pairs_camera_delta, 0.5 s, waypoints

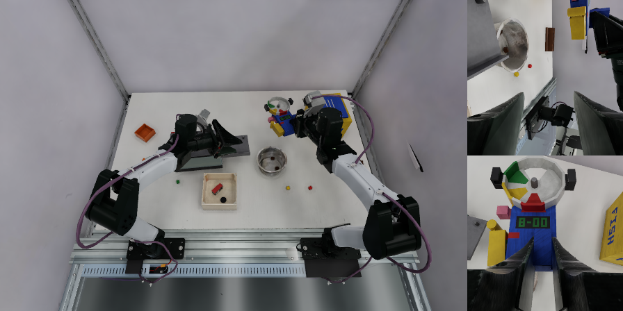R 218 -128 919, -35 -62 70, 93 -30 20, 16. L 5 -38 906, 85 -19 49, 35 -48 -80, 55. Camera 966, -2 -51 -86

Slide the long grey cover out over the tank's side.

R: position x=+10 y=-29 z=+138 rotation rx=+5.3 ry=-0.5 rz=-1.6 grip=-16 | L: position x=-109 y=+5 z=+11 rotation rx=+4.1 ry=-27.5 rz=+24.9 grip=-7
